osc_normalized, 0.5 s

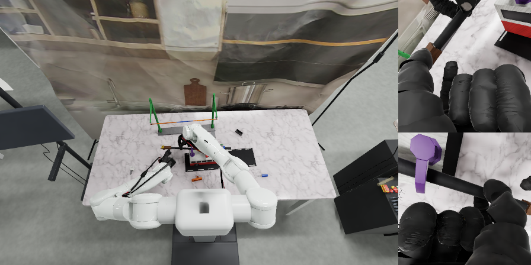R 468 146 137, -53 55 -64, -72 10 69, 10, tips 10 -152 192, -3 -157 182, -12 -132 120, 20 -127 119, 24 -145 107. L 441 213 135, 100 -9 5, 4 -1 -100, 25, tips -13 140 208, -6 167 193, -15 134 118, 3 130 110, 11 131 104. Camera -185 2 1382, 52 1 -85, -2 -100 -2

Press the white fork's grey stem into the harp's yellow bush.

[0.000, 0.000, 0.000, 0.000, 0.000, 0.000, 1.00, 0.000, 0.000, 0.000, 0.000, 0.000, 0.000, 0.000, 0.000, 0.000, 0.000, 0.000, 0.000, 0.000, 0.000, 0.000, 0.000, -0.005, -0.002, -0.007, 0.000, -0.003, 0.42, 0.000, 0.000, 0.000, 0.000, 0.000, 0.000, 0.000, 0.000, 0.000, 0.000, 0.000, 0.000, 0.000, 0.000, 0.000]
